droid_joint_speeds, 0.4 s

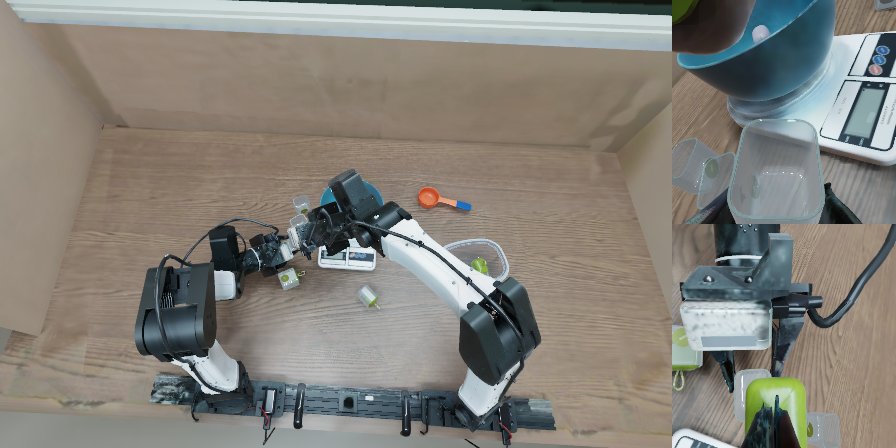R joints 40 107 86 -30 -30 -75, 327 122 199, 10 73 -68, 78 36 50, 3. L joints 10 103 29 34 56 61, 354 169 80, 57 -74 -36, -81 -41 -42, 33. Camera -18 32 928, 46 3 -89, 5 -100 0

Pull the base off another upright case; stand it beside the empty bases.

[-0.11, 0.09, 0.02, -0.01, -0.18, 0.03, 1.00, 0.07, 0.08, 0.37, -0.26, 0.05, -0.24, 1.00]
